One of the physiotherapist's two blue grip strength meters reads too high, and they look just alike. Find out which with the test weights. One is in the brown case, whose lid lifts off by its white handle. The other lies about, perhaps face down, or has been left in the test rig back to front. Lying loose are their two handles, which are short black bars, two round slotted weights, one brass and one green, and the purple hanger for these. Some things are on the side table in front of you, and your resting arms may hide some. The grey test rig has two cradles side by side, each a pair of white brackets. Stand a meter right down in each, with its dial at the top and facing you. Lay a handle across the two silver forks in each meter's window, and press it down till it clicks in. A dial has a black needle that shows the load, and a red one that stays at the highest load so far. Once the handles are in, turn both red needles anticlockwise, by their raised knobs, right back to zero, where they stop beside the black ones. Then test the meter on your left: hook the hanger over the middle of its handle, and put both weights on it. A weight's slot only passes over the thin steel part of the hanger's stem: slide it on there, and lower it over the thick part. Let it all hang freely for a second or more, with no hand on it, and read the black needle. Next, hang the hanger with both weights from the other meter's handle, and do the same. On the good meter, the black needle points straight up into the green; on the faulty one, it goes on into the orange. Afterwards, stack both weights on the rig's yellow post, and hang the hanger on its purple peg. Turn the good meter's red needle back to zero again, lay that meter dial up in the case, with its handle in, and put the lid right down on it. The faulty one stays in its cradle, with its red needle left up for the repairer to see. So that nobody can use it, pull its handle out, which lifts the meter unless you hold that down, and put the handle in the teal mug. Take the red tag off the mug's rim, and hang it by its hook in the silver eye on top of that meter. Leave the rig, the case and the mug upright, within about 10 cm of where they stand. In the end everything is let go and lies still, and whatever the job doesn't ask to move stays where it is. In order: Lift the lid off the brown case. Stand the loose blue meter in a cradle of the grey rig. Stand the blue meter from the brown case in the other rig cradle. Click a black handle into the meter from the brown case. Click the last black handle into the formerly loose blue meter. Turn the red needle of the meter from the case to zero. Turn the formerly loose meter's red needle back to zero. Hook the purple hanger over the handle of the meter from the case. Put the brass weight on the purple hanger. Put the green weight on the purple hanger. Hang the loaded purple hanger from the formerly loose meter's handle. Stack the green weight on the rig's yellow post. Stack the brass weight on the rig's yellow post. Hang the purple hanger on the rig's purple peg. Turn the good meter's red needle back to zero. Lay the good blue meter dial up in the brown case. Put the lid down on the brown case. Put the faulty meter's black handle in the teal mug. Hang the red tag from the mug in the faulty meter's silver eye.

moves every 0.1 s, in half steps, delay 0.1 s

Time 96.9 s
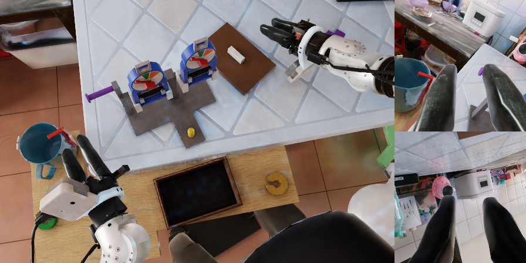C575 R531638347434539564425473439023e578590290 L449617279447506585576460551023e455612200

R473442521494528579500
R498440532497530579500
R505440534500530578500
R512440536500530578500
R516440539499530575500
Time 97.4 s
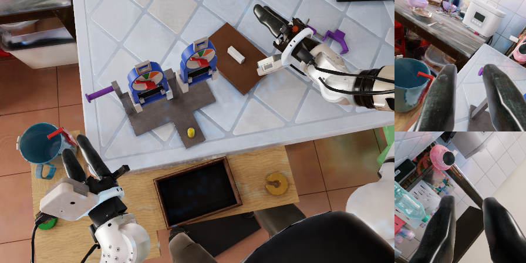C575 R528629352437505577442431457023e577597292 L449617279447506585576460551023e455612200

R517438540499530575500
R517440537499530575500
R521444535497530576500
R525448535494532577500
R535458534488534578500
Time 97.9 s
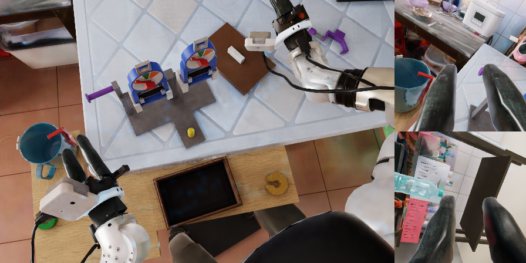C575 R532620359461481590477407470023e574603292 L449617279447506585576460551023e455612200

R543470532482536576500
R552478531475538577500
R552482531472538577500
R553486529469538578500e485514502
R554490530471538576500e483512504
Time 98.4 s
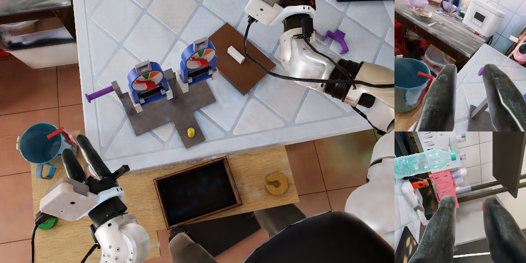C575 R542617366499487599523403488023e571606293 L449617279447506585576460551023e455612200

R555490525472538577500
R550500522472538577500
R537522505475536577500
R527544491477538578500
R519560477481538578500
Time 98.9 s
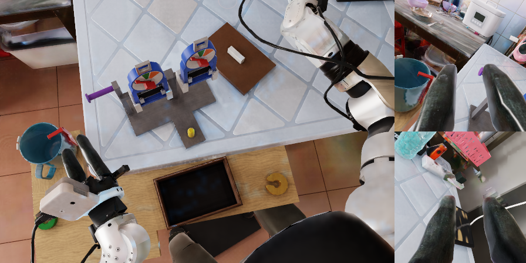C575 R553620370528518594568427494023e566609294 L449617279447506585576460551023e455612200

R520570472482540576500
R518570471485540576500
R515566472487540577500
R514566474487540577500
R513566473485540576500
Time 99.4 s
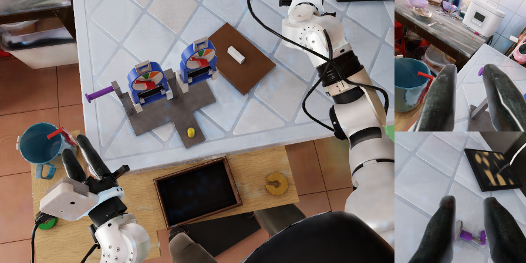C575 R558639363537551578592470476023e563616291 L449617279447506585576460551023e455612200

R512566474485540576500
R512566474486540574500
R506538487494526551500
R499512497501512524500
R495492504505502508500
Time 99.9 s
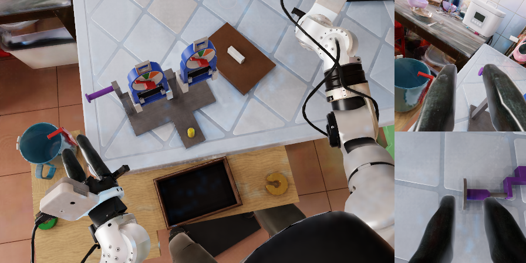C575 R561654357527575561587508452023e563621288 L449617279447506585576460551023e455612200

R492490505
R492490505
R492490505
R492490505
R495492504
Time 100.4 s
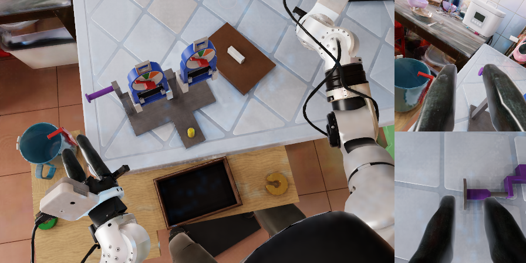C575 R561653357526575561587510451023e563621288 L449617279447506585576460551023e455612200

R496494502
hold
hold
hold
hold
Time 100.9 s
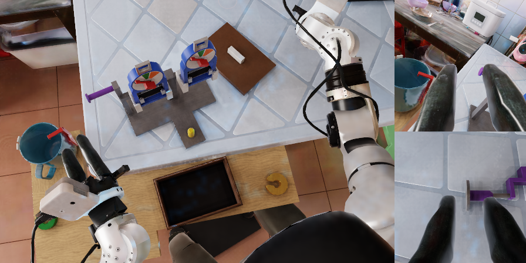C575 R560652358525574562587511452023e563621288 L449617279447506585576460551023e455612200

R505520515
R512542529502498501500
R521544527
R523534517
R513518509
R514510504
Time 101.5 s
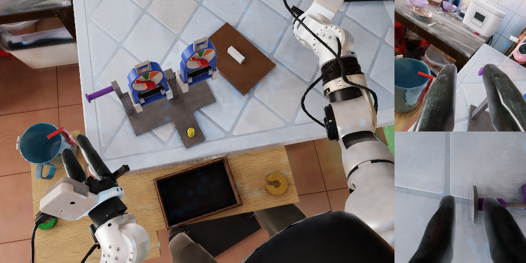C575 R560659362522575563587514453023e561618291 L449617279447506585576460551023e455612200

R511502502502500497476
R509500501499500497476
R506500502499500497488
R504502500
R506502499
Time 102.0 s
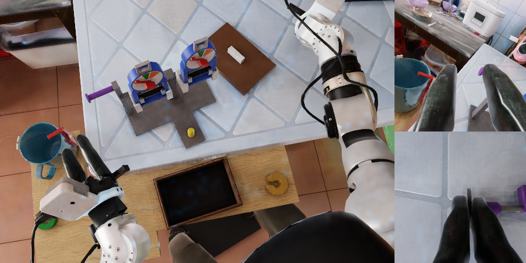C575 R561659363523574563587513452003e560617291 L449617279447506585576460551023e455612200

hold
R503482499
R503466499
R500452500
R499446502
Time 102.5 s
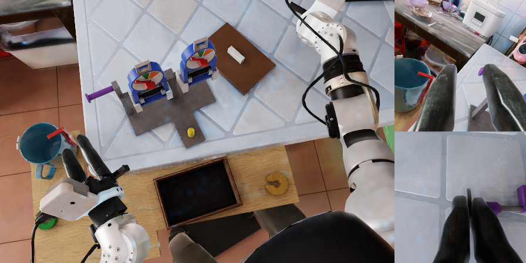C575 R562656362524574562587511453003e561617291 L449617279447506585576460551023e455612200

R499462502
R496478502
R496490502
R495490504
R495490504
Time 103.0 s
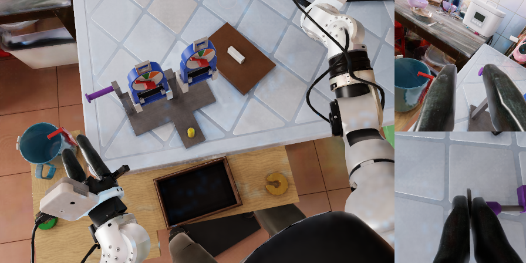C575 R562652362524574562587511453003e562616291 L449617279447506585576460551023e455612200

R496490502
R496494502
R499496502
hold
hold
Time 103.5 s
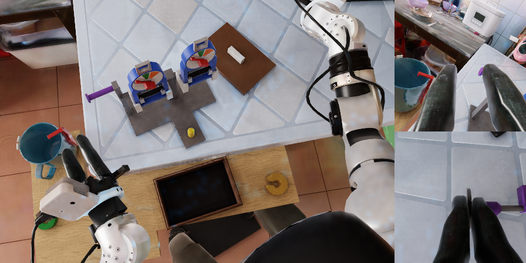C575 R562651362524574563587512453003e563617291 L449617279447506585576460551023e455610199

R493456493520492484497 L488480474497496505500
R484410485542482467497 L476458449491490511500
R471370482558474457497 L471440434487488513500
R462364481560472455497 L475436434489488510500
R462364478560472455497 L468440435489486510500
R472366477559476452497 L460446436492484509500
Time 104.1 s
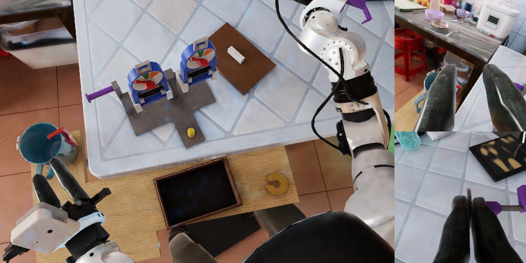C575 R558631360527544586595503469003e569622285 L443607267440508580577476560023e457589193

R471372472558476454497 L430482434489478510500
R466380471558474457497 L405532430480474506500
R454396461558468466497 L379586425460470508500
R442410454555462473497 L374578429461472513500
R428420445552458481497 L415552451475482510500
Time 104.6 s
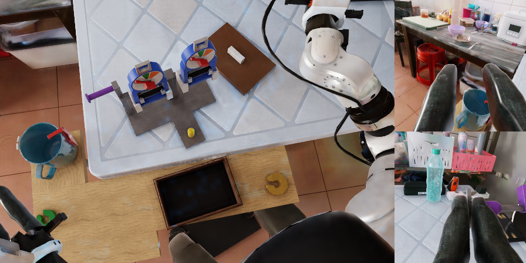C575 R550605354512497599598482488003e577620282 L428603255430506571571490570023e466578186

R425420443550454485497 L458522476487490506500
R423424442550452485497 L488508490494496501500
R424424440550452485497 L493506493e502508494
R424428437550454485497 L492504495e500510493
R425428438550454485497 L491510492
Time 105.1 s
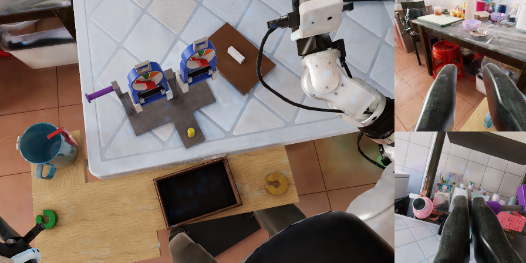C575 R532589341473463589594469515003e583617280 L421606252426508567567498574023e465579186

R427438437550454485497 L494512494
R428442435552454486497e489498510
R433476427551456487497e485514505
R437502420552456488497
R438528411554456489497
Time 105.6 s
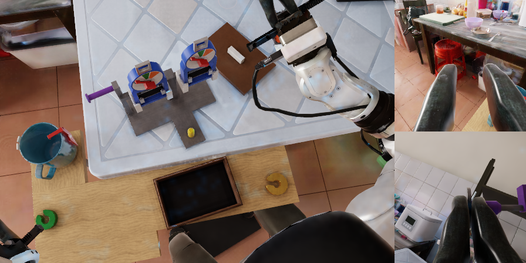C575 R515578326441440554581451533003e581616282 L420608251426509566566499575023e465580186

R438538404555456488497
R437546401555458488497
R437550401555456488497
R438552404552456488497
R440556405551456487497
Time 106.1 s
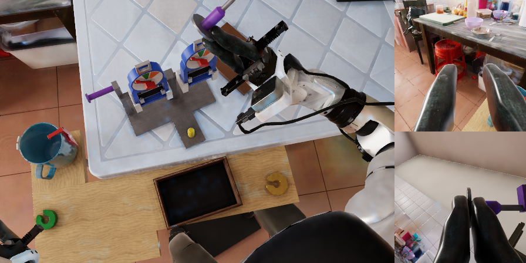C575 R500584304426432502564431533003e573620285 L420608251426509566566499575023e465580186

R440558405550456489497
R439558406551458487497
R443562411550458485497
R447568416550460482497
R461588430550466473497
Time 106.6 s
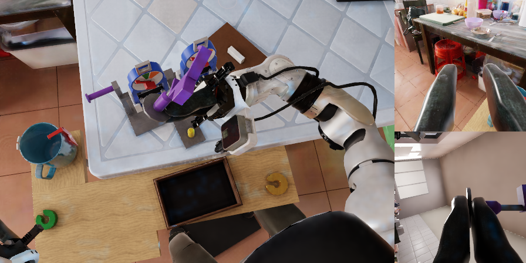C575 R486594282430449451548415520003e558619290 L420607251426509566566499575023e465580186

R474608443554472463497
R484624454557476456497
R489626455558476454497
R492628457559478452497
R494630458561478453497
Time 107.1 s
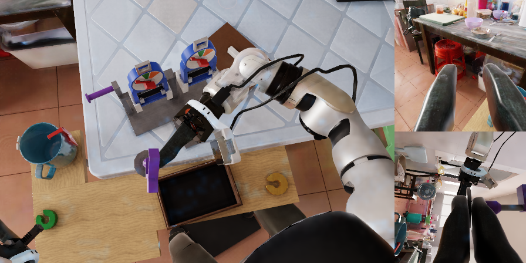C575 R482618269437499423519403486003e548613293 L420607251426509566566499575023e465580186

R492628460561478453497
R494628458561478453497
R494582475538488470497
R498538492516496486497
R496504500
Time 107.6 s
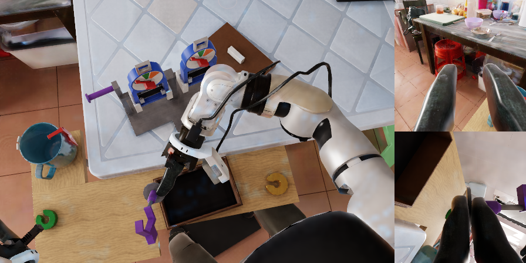C575 R481642261456549424496415448003e540611292 L420607251426509566566499575023e465580186

R494496498
R493494496
R493492496
R495492497
R494492498
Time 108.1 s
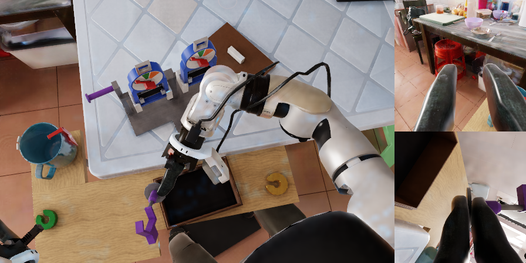C575 R481643261457550425495415447003e540611292 L420607251426509566566499575023e465580186

R497494498
hold
hold
hold
hold
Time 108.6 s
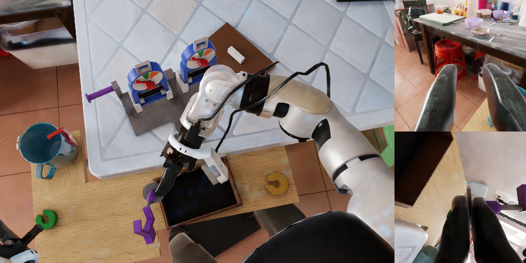C575 R481642261456548424495415448003e539611292 L420607251426509566566499575023e465580186

L533518493501518510506
L565534484503536518506
L588548485506550525500
L594550491509552523500
L583570508514548516500
L574586518518546509500
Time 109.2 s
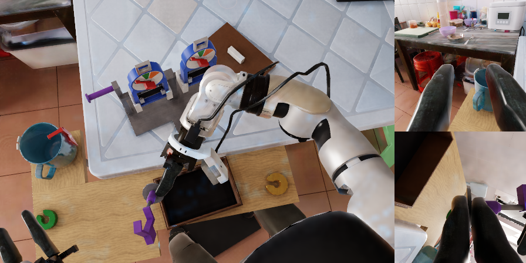C575 R481642261456548424496415448003e539611292 L433616250445497584584507555029e461586189

L563592521521540504500
L556586512522534502500
L558552483524526499500
L561516456525518497500
L567484431525514497500
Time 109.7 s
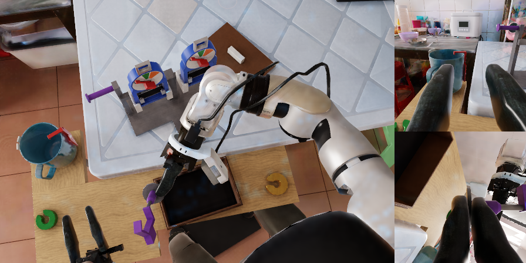C575 R481642261456548424496415448003e539612292 L448636251468484593595499533029e455608197

L577470428528514497500
L581462433531514496500
L577460442533512497500
L579462479533508497500
L586472507526506493500
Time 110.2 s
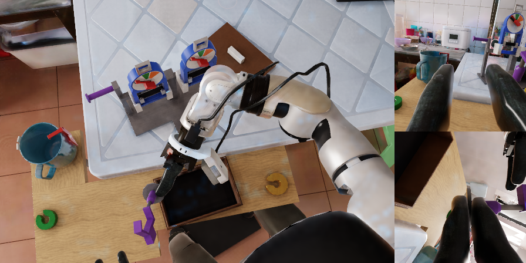C575 R481642261456548424496415448003e539612292 L464633234471471591596489526029e466614182

L591482532521502490500
L597492538514500485500e554552487
L565498525506500487500e542536489
L530500509500500493500
L509498501
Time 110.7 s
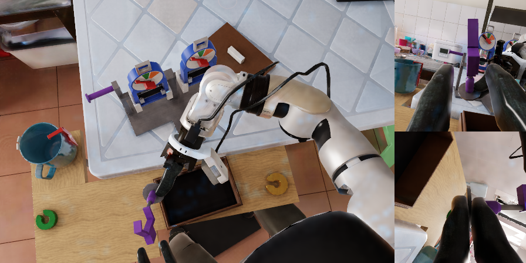C575 R481642261456548424496415448003e539612292 L480630240470459586595481524029e475623179

L506500499
L506500499499500494500
L504500498499500494500
L504500498499500494500
L504500498
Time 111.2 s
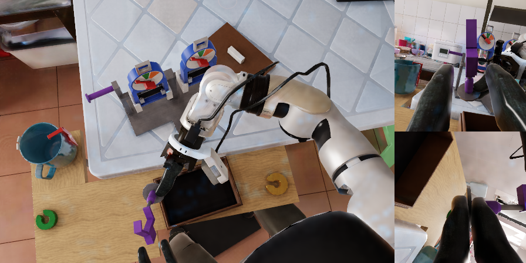C575 R481642261456548424496415448003e539612292 L480630240470459586595481524029e475623179

hold
hold
hold
hold
L500502504
L499504509
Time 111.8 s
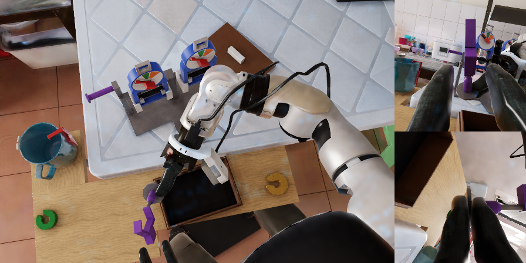C575 R481642261456548424496415448003e539612292 L481630240470460587595480524029e475623179

L495496523
L490490534
L490488531
L490492522
L494496513
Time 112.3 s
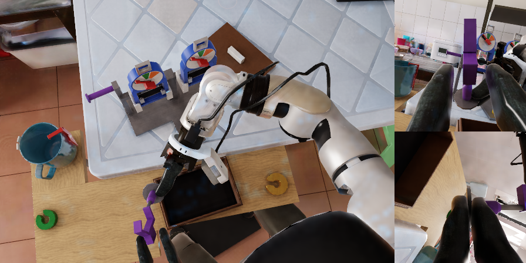C575 R481642261456548424496415448003e539612292 L479628245470460587595480523029e473623181

L496496510
L498496503500500500471
L499496502500500500471
L499496502500500500484
L500498500502500501489
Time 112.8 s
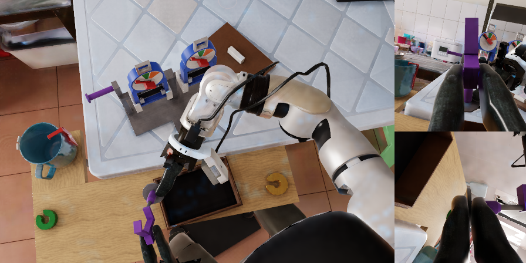C575 R481642261456548424496415448003e539612292 L479628246470461587595480524012e472623182

L500498500502500501489
L500498500502500501489
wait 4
R500500500500500500515
R500500500500500500515
R500502500500500500512
hold
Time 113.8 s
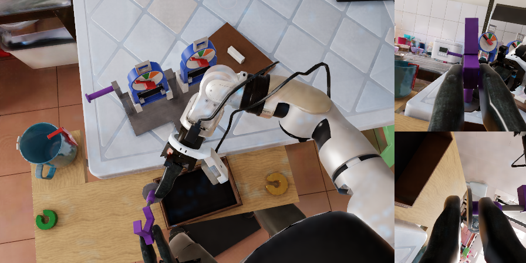C575 R481642261456548424496415448016e539612292 L479628246470461587595480524012e472623182

hold
hold
hold
R511488519
R521476537
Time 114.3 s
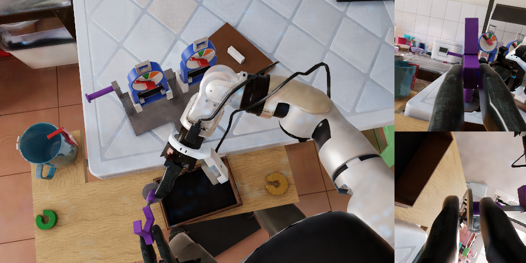C575 R481642261456548424496414448017e540611292 L479628246470461587595480524012e472623182

R532468551
R531466555
R521478537
R510490518
R502498504
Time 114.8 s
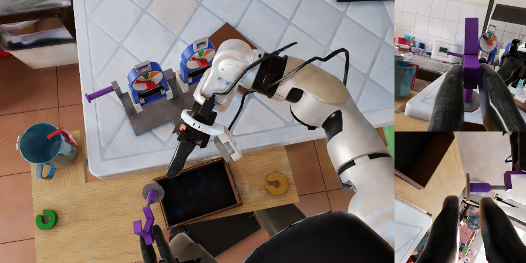C575 R486637270456548424496414449017e543606295 L479628246470461587595480524012e472623182

R501498506
R500498504e502488504
R500498504
hold
hold
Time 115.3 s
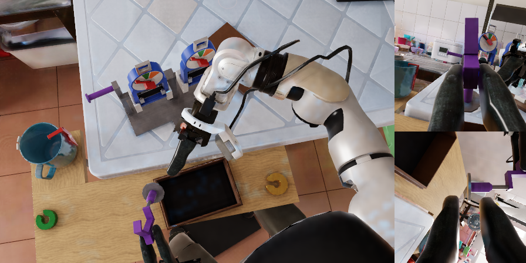C575 R486637270456549424495415448017e543605295 L479628246470461587595480524012e472623182

hold
hold
hold
hold
hold
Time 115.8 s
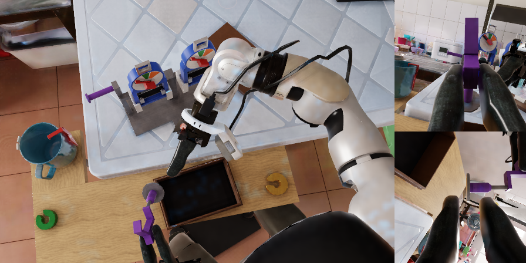C575 R486636270456548424495414448017e544605295 L479628246470461587595480524012e472624182

R519488522481518504500 L502506549484496499490
R540478542460536510500 L505512596468490501490
R550468556447546516500 L508518629454486502490
R548460552445546519500 L512526631448486500490
R546458555447546521500 L512528631447488502490
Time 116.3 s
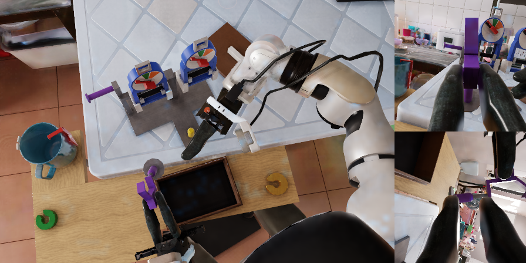C575 R494634278438529427490405471017e555608295 L479629262464474590593485533012e471628190

R546458558447548521500 L512528631446490503490
R548460559447548521500e566500483 L509526631447488504490
R550460563445550519500e562498480 L504524628447486504490
R551466561444550517500 L497522579463490505490
R551470558442548517500 L490520531477494507490
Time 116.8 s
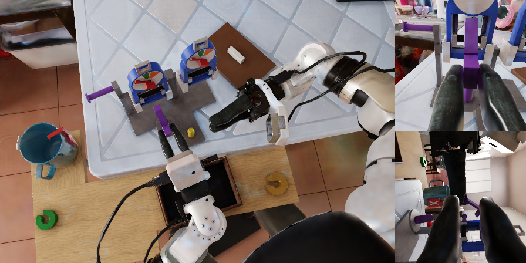C575 R505627291413494451500401513017e571609292 L484632291459506591591497541012e475639214

R544472554446548518500 L485508502492496505490
R540474549449546517500 L491494504
R522484528467530510500 L491490504
R509492513483514504500 L491490504
R503502502496504500500 L493490503
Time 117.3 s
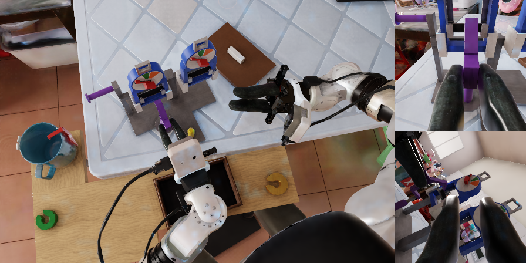C575 R513621301405472485519412543017e580610287 L483635293457512590590502543012e476639218

R506506499 L496492502
R506508499 L499496502
R506508499
R504506498
R503504499
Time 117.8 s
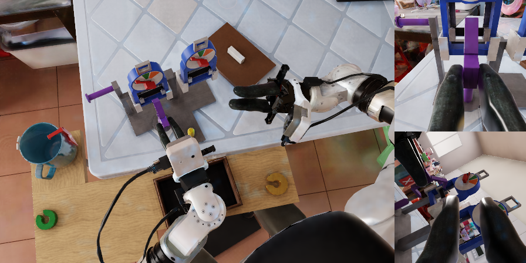C575 R513622301405472487520412544017e580610286 L482634293457511589590503543012e476639219

hold
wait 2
L500500504
L497502508498498499490
L488502526
L480502539
